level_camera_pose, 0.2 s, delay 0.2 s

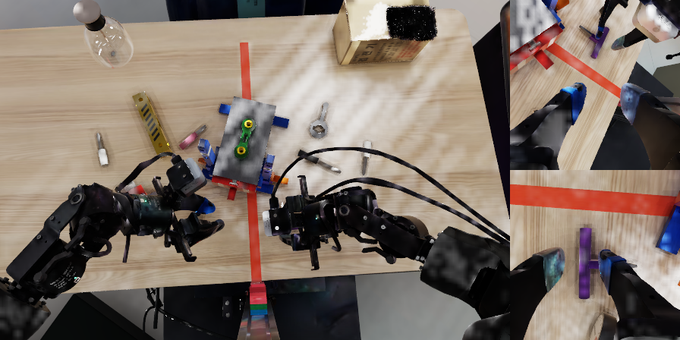R 58 712 44, -49 87 -7, -11 2 99, 28. L -60 600 54, 74 68 4, 45 -45 -77, 31. Camera 750, 1 98 22, 100 -1 0
R515678261451587493489502599028 L485650264574568504545455423031

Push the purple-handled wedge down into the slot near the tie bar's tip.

R512682261451587494490502599028
